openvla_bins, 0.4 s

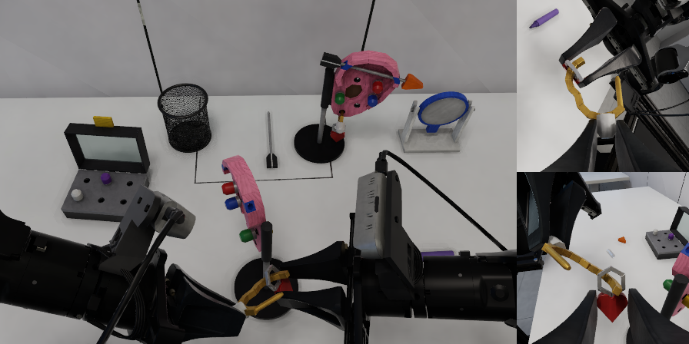R 32 117 456, -93 8 36, 18 -76 63, 25. L -31 132 403, 86 34 38, 36 11 -93, 15. Camera 623, -1 -62 -78

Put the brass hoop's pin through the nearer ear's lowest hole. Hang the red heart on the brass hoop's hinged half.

128 128 128 128 128 128 0 128 128 128 128 128 128 0
